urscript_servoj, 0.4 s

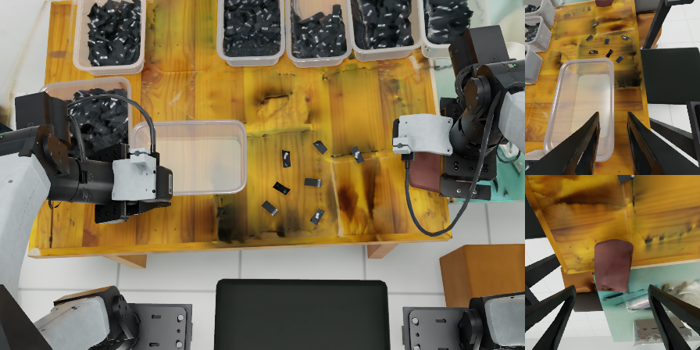R joints 8 88 57 -60 0 -77, 247 -231 73, -1 -1 -100, 100 -9 -1, 98. L joints 12 74 42 -60 40 102, 197 197 96, 11 -64 -76, -99 -5 -10, 38. Camera -1 2 849, 28 6 -96, 2 -100 -6
servoj([0.1392, 1.5360, 0.9981, -1.0428, 0.0067, -1.3465]) # right
rq_move(0) # right
servoj([0.2151, 1.2927, 0.7248, -1.0407, 0.7050, 1.7879]) # left
rq_move(156) # left

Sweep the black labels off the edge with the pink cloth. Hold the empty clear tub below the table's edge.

servoj([0.1475, 1.5734, 0.9192, -0.9279, 0.0060, -1.3226]) # right
servoj([0.1949, 1.3648, 0.6599, -0.9038, 0.7004, 1.7830]) # left
rq_move(157) # left
